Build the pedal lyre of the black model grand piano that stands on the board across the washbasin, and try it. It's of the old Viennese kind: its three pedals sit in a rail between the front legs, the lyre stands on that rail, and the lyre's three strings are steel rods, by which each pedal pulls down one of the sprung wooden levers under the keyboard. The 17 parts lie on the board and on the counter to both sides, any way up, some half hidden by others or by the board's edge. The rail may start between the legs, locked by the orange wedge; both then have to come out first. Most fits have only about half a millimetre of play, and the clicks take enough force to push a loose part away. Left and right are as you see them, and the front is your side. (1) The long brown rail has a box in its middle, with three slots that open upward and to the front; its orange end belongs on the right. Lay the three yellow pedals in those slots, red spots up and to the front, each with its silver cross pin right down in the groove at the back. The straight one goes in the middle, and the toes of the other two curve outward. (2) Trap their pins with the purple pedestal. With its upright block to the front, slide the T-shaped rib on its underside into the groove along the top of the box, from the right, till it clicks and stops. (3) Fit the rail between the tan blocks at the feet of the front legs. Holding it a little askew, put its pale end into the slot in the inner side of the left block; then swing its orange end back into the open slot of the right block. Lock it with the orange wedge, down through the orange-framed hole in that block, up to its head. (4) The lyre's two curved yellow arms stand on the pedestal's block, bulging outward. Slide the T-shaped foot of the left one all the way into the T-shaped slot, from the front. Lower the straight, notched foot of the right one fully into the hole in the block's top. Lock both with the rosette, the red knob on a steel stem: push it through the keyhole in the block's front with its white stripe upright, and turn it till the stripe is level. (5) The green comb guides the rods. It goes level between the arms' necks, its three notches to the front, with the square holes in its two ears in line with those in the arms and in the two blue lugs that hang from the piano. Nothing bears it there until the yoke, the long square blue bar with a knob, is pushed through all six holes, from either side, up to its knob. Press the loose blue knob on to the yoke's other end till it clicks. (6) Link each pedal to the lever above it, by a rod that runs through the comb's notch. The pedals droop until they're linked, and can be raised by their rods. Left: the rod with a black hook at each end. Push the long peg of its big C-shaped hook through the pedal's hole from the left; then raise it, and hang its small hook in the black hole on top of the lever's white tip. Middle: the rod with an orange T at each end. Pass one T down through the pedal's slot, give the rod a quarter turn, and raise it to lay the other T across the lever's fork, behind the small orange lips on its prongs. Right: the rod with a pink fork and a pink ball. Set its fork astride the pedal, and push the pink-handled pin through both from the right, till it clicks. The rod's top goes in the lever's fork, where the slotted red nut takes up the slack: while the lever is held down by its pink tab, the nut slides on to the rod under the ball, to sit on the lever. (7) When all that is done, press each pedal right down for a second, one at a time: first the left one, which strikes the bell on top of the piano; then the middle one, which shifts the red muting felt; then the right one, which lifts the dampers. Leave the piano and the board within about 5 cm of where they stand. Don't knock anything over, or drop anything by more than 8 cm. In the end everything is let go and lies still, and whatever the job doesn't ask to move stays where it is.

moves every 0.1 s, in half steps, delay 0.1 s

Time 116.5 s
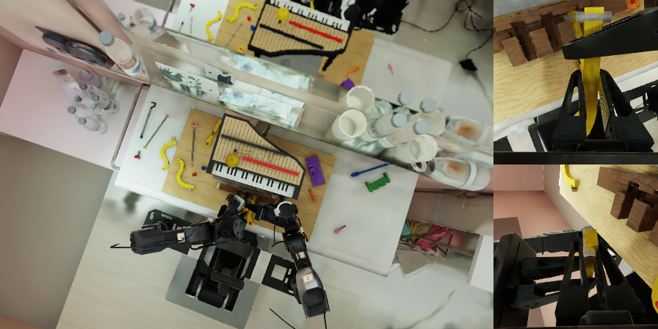C588 R496784226413538531541591502008 L496785218552582524578467446013

L502500500500502498494
L502500500500500498494
hold
hold
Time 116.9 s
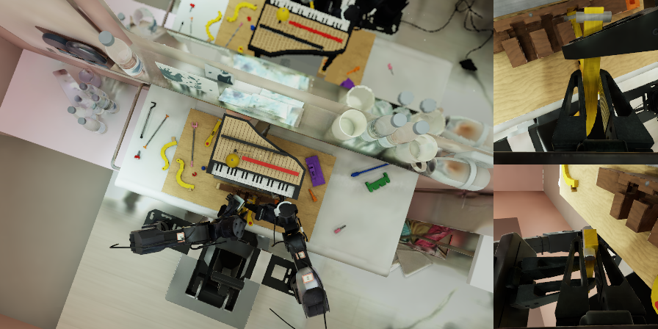C588 R496784226413538531541591502008 L496786218552582524577466446013

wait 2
R500500500500500500514
R500500500500500500513
R500500500500500500509
hold
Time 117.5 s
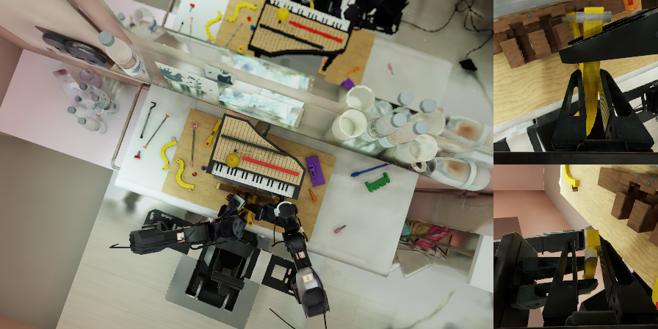C588 R496784226413538531541591503019 L496785218553581524577466446013

R516496496
R525490493
R532488494
R524488497
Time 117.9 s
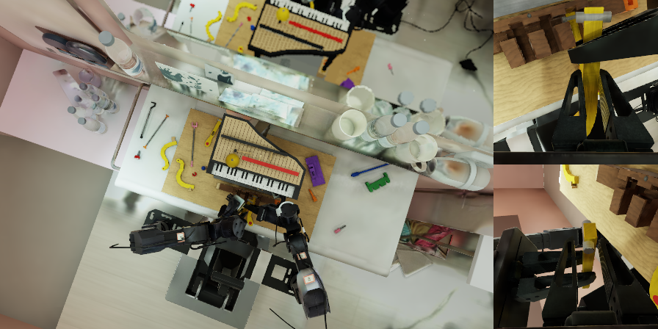C588 R498783224412538530540591502019 L496785218553581524577466446013

R520490498
R518492496
R520494496
R518494496
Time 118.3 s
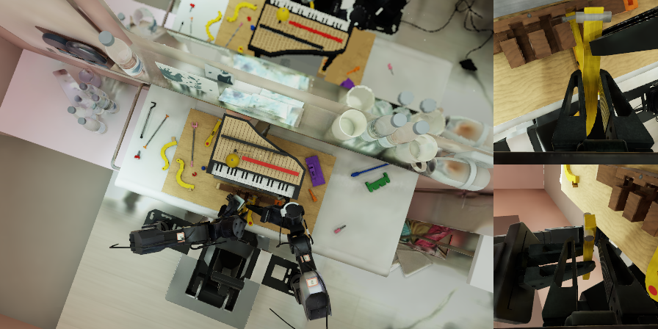C588 R501782224412538530540592503019 L496785218553581524577466446013

R520494496
R518492496
R512494499
R508498499
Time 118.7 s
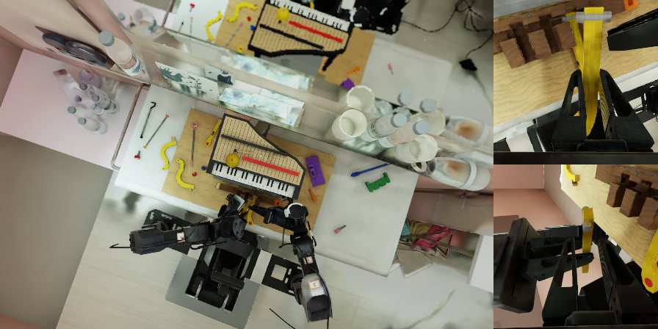C588 R503781223413538530540591503019 L496785218553581524577466446013

R506500499
R506500499
R504502500
R504502500
R504502500
R504500500
R504500500
R504502500
R504502500
R504500500
R504500500
R504502500
R504502500
R504500500
R504500500
R504502500
R504502500
R504500500
R504500500
R504502500
R504502500
R504500500
R504500500
R513502494504504496516 L498504504498496504490
R521502491507504493516 L497508508497490510490
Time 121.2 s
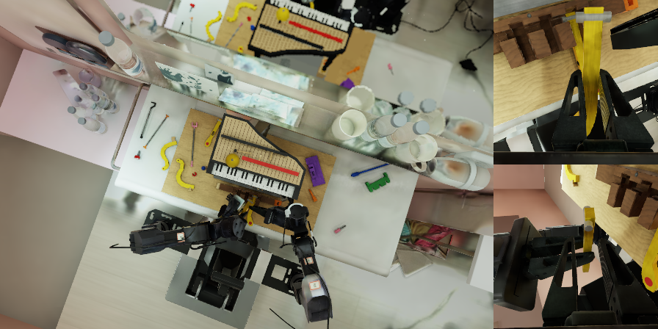C588 R504780223413538531540591503023 L496786218552582524577466446013

R538502500516508486509 L492516515496482519490
R550504512524514481500 L486522520497478525490
R556510528526516481500 L480524522497478527490
R557516538528514481500 L478522521497478527490
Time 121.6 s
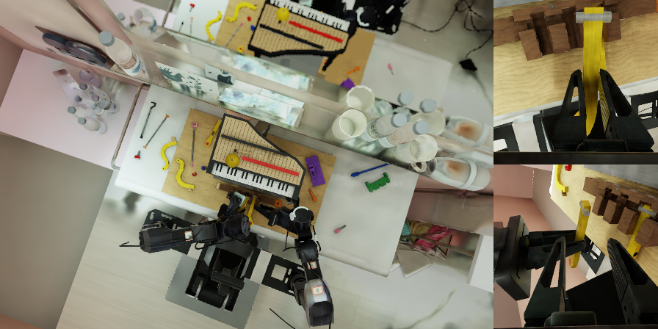C588 R510781224418541540550586513035 L494789221537589527587477457013

R559518543526514479500 L476518521497476527490
R561520541524516477500 L476518519499476526490
R563518541524516477500 L484526514500484520490
R565520539524514477500 L491532509501492512490
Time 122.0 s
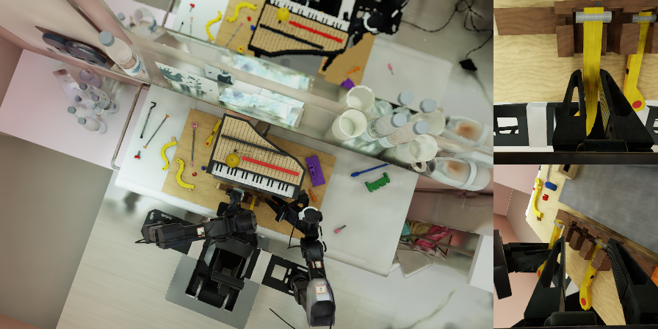C588 R521783232429543556564573525035 L489794224516594530596493472013

R567520537521514475500 L493526505501494506490
R568522534519516474500 L494520503
R570518532519516472500 L498510502
R572518530519516472500 L498502504
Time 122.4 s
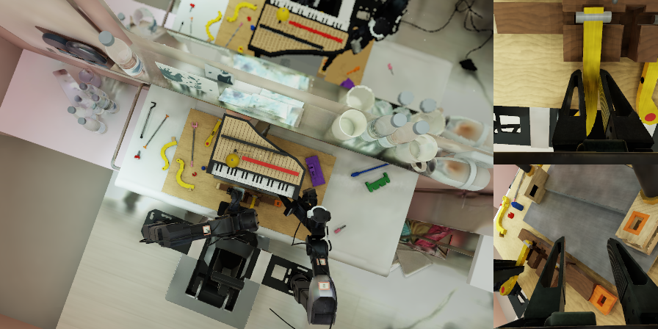C588 R533785239442544569578554531035 L488799224510595530597498475013

R574518528517516472500 L500498504
R575518523515516472500 L500496504
R577516519515516470500 L500496502
R579516517512516468500
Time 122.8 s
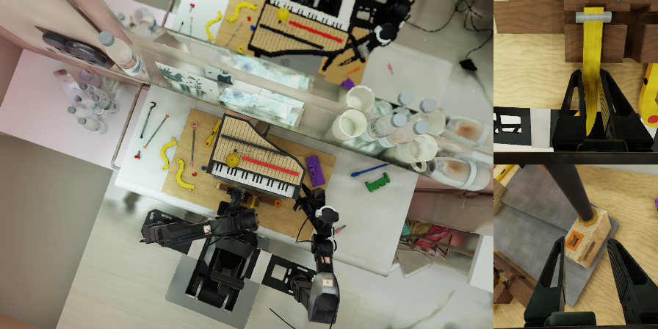C588 R546787245459543580590532529035 L488799224510595530597498475013

R575518517513514470500
R565520519511510475500
R544520513504508485500
R528528515505504491500
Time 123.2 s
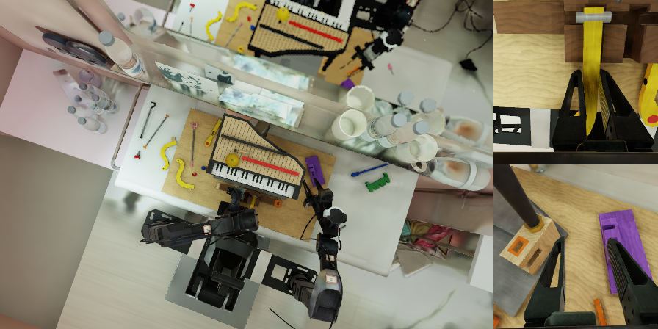C588 R559789249474541587596511524035 L488799224510595530597498475013

R520530518509498491500
R518536516505498491500
R516534514501498494500
R512528513502498496500
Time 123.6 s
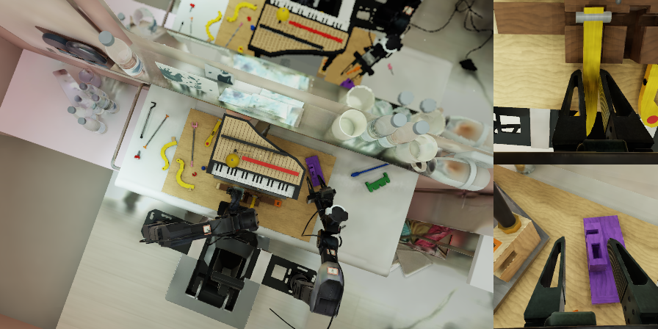C588 R562791252474537589596503526035 L488799225510595530597498475013

R511522507
R509522505500500498500
R509518505502500496500
R509522507502500496500
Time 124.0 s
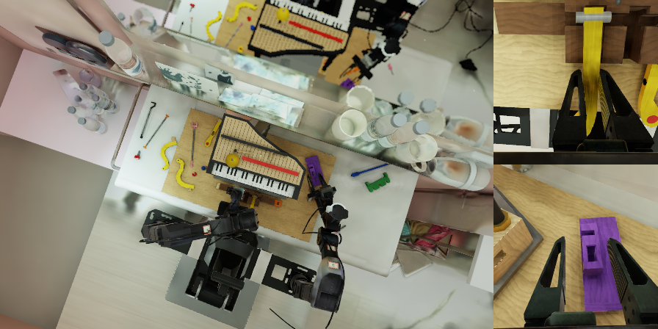C588 R563794254474535590596500528035 L488799225510595530597498475013

R509524507502500496500
R508520503
R506516501
R506510499
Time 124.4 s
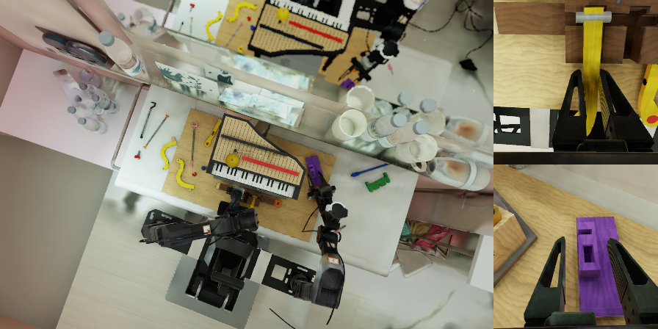C588 R563796255474534591596498528035 L488799225510595530597498475013

R506506499
R506506499
R506506499
R504508498
R504508498
R504506500
R504506500
R504504500
R504504500
R504504500
R504504498
R504504498
R504504500
R504504500
R504504500
R504504500
R504504498
R502504498
R502504500
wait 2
L502502500500502500490
L504502496500506502490
L504504496500506502490
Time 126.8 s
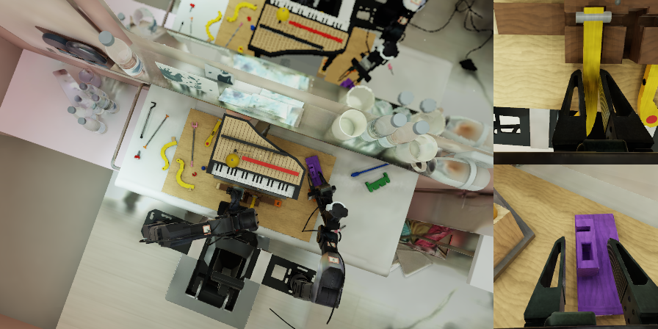C588 R564797255474534590596498528035 L488799225510595530597498475013

L504504496
L502504496
L502504498
L502504498
L502504498
L502504498
L502504498
L502504498
hold
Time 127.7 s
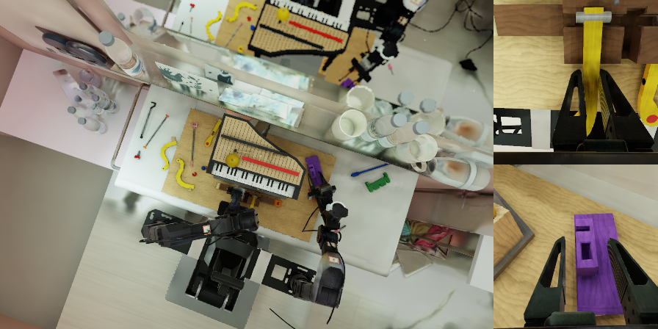C588 R564797255474534590596498528035 L488799225510595530596498474013

hold
L500504498
L500508498
L498508498
L498506498
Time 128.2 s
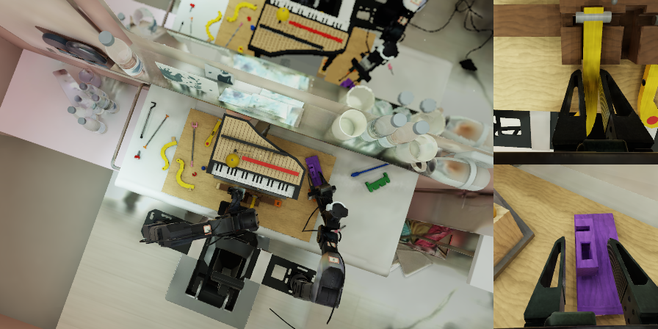C588 R564797255474534590596498528035 L488800225510595530596498473013

L500510498
L500512498
L498512498
L498512498
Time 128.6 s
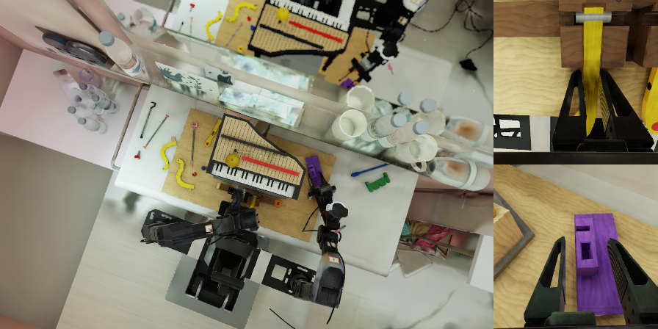C588 R564797255474534590596498528035 L488803225510595530596499473013

L498508498
L498508502
L498508504502500500490
L496506502
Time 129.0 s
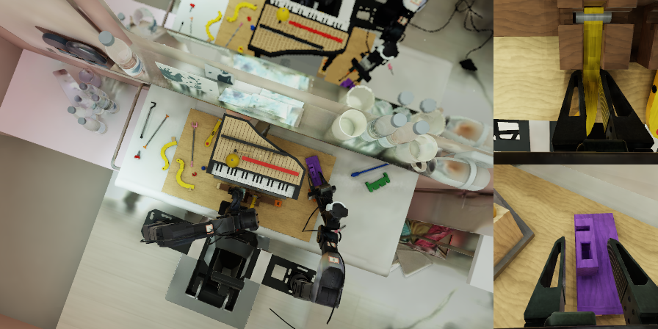C588 R564797255474534590596498528035 L488804224510595531596498473013

L496504502
L496502502
hold
hold
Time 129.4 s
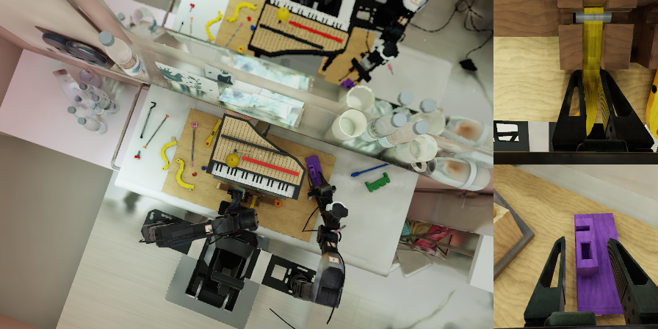C588 R564797255474534590596498528035 L488804225511594531596498473013

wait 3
L500502500500500500514
L500500500500500500507
hold
hold
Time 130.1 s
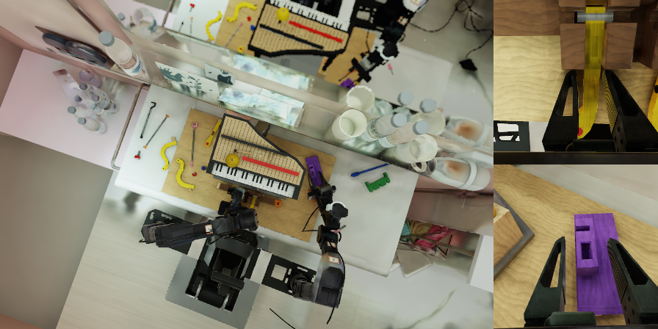C588 R564797255474534590596498528035 L488805224511594531596498473021

L502492498
L503486494
L501478490
L501476488
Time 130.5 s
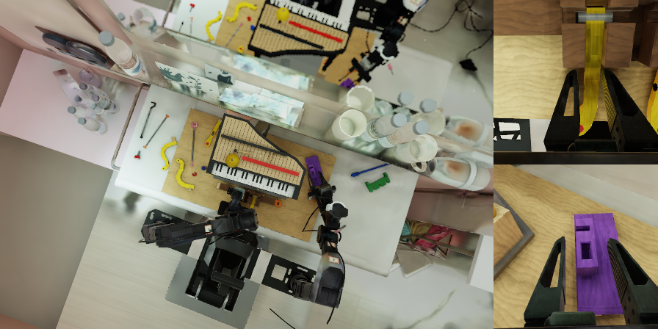C588 R564797255474534590596498528035 L488803224510594531596498473020

L501472488
L501468488
L501480492
L504492498
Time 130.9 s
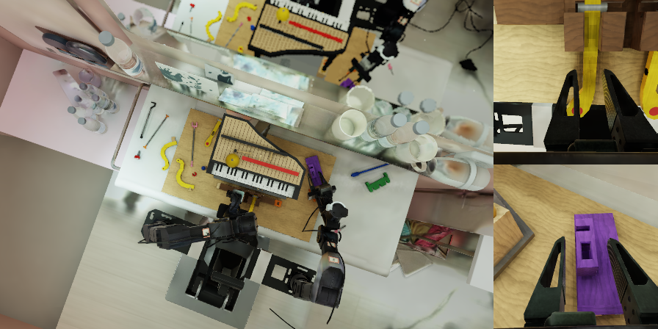C588 R564797255474534590596498528035 L488798222511594531596498472020

hold
hold
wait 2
L485496506494504497511
L469492514489508493511
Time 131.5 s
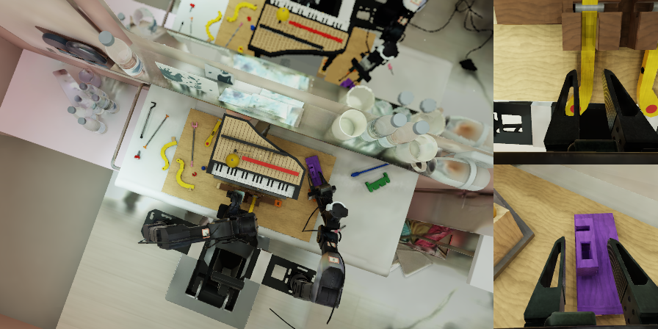C588 R564797255474534590596498528035 L487798222511595529596498471024

L447488528489508489506
L434488536491508489500
L441494531493504493500
L446500537500500496500
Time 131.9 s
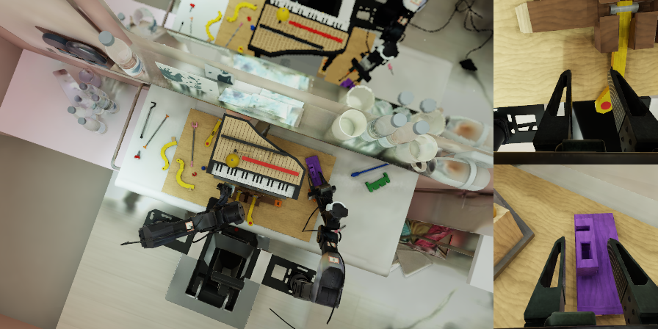C588 R564797255474534590596498528035 L477796227518596522593490465030

L447504542504500500500
L439508547
L437498544504500502500
L434490542506500503500
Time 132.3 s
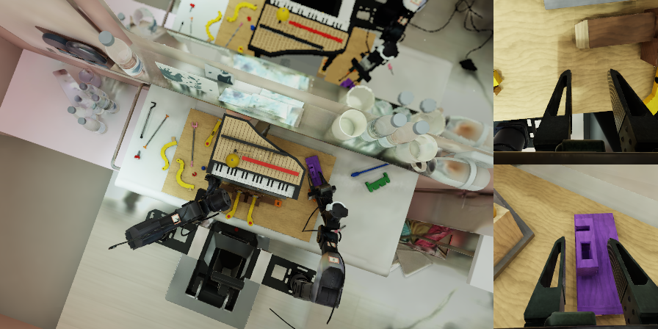C588 R564797255474534590596498528035 L467798235517596523593492464030

L446486535506500503500
L451454530506510503500
L449420526507522505500
L451408530508520503500
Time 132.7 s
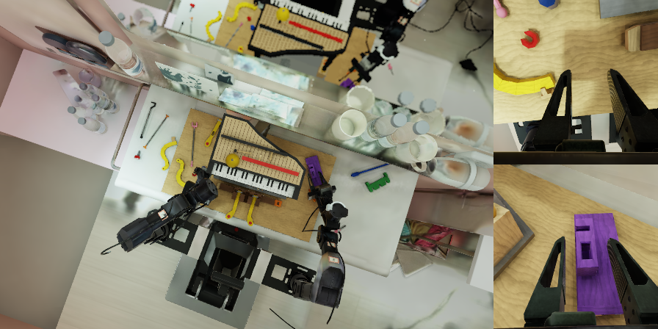C588 R564797255474534590596498528035 L456793241514596525590498456030

L453416532508516503500
L472458550510502503500
L490492570510490499500
L498512571506488501500
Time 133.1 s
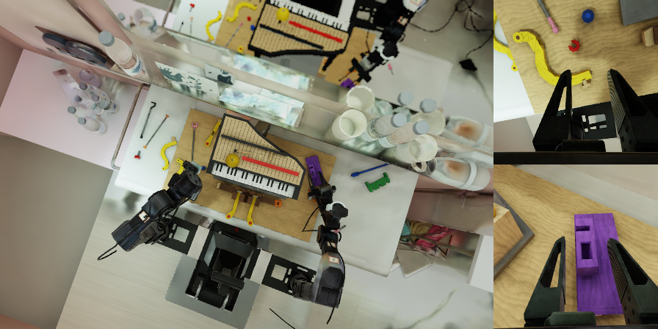C588 R564797255474534590596498528035 L448780249514594530586503450030

L496518571506486501500
L492520571508486501500
L488524574508484501500
L491518547504490502500
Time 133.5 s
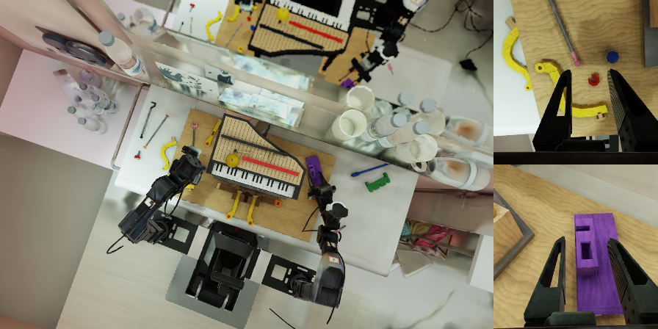C588 R564797255474534590596498528035 L448783262511593536591506458030

L487518546504490502500
L483518558506488499500
L476522571508486501500
L483520548504490502500
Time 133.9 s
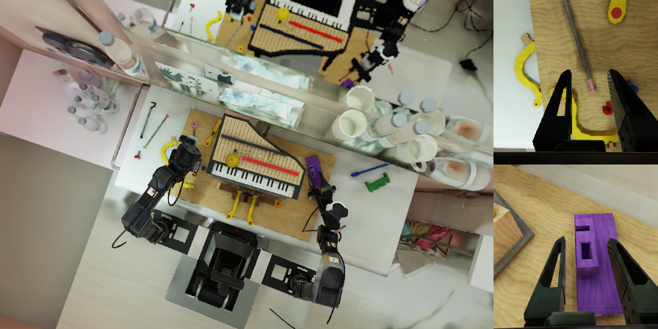C588 R564797255474534590596498528035 L445787273507591541594508466030

L507518543504498498500
L525520556505504491500
L524518552503504492500
L535518538503508494500
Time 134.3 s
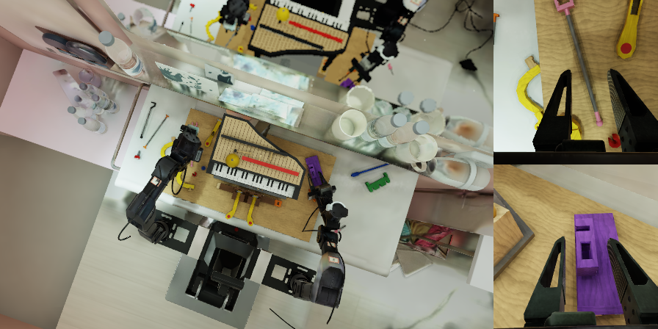C588 R564797255474534590596498528035 L448792284509590543594506467030

L547512527503512492500
L549508522503512492500
L544508517503512494500
L536506514503510494500
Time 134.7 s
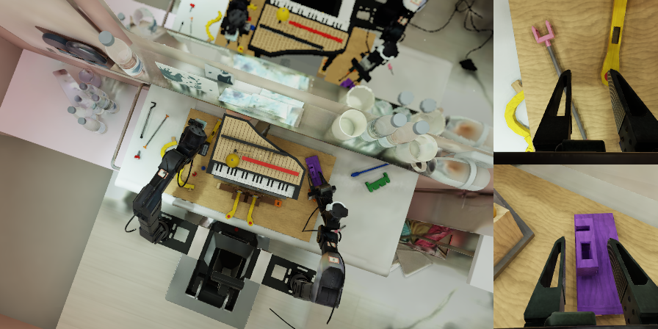C588 R564797255474534590596498528035 L455794288516589543592502461030

L521502508502506496500
L517502508502506496500
L519502508502506496500
L519504508502506498500
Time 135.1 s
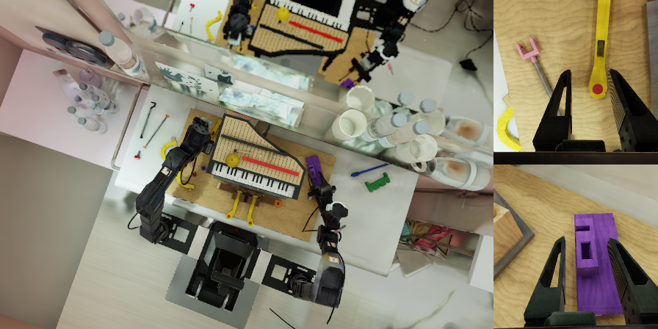C588 R564797255474534590596498528035 L459795290520588543591500458030

L519504506502506498500
L519502506502506498500
L519500506502506496500
L517502504
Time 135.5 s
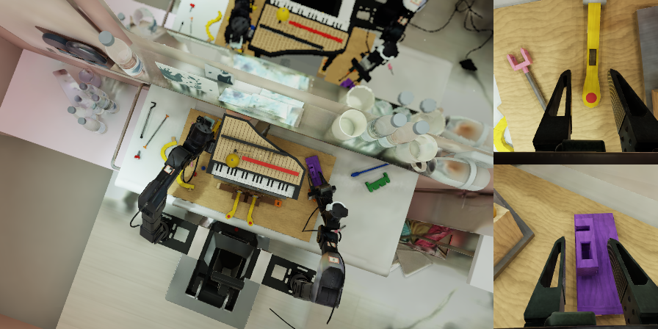C588 R564797255474534590596498528035 L462796291523588543589499455030

L508500503
L506498501
L504498502
hold
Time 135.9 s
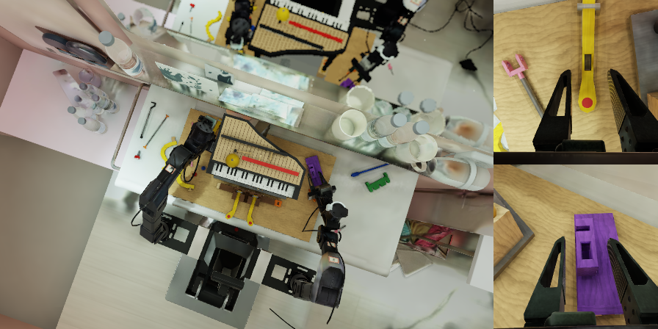C588 R564797255474534590596498528035 L463796291524587543589498454030

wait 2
L503514508
L502528514
L502538514
L501536512
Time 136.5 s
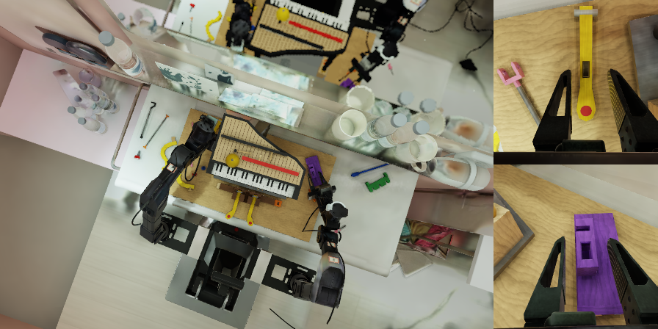C588 R564797255474534590596498528035 L464798293525587543588498453030

L501526510
L499516508
L499512508
L499514508
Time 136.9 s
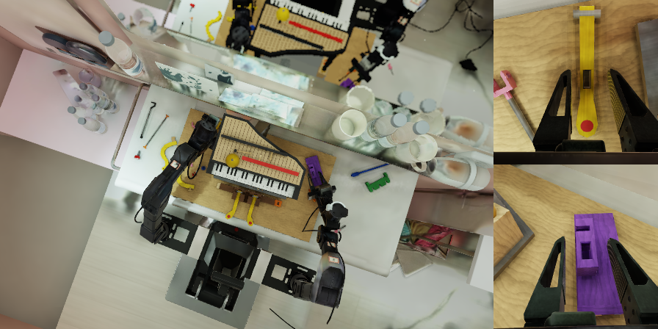C588 R564797255474534590596498528035 L465803295525587543588498453030

L499516508
L499514506
L497512506
L499512508
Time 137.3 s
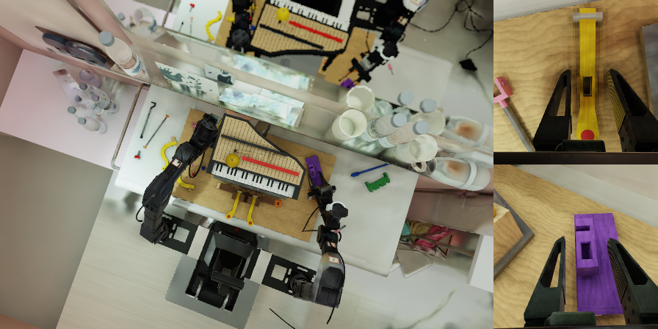C588 R564797255474534590596498528035 L466805295525587543588498453030

L497508506498500502476
L496504502498500502476
L494500503500498500489
L494502503500498500494
